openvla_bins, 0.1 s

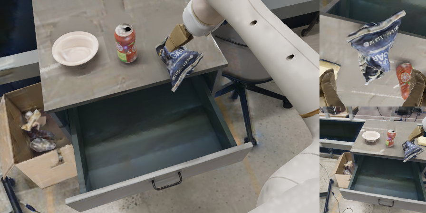R 77 -187 734, -21 21 96, -85 45 -28, 109. Camera 682, 0 -52 -86

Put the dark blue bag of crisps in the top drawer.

126 129 135 128 128 128 139
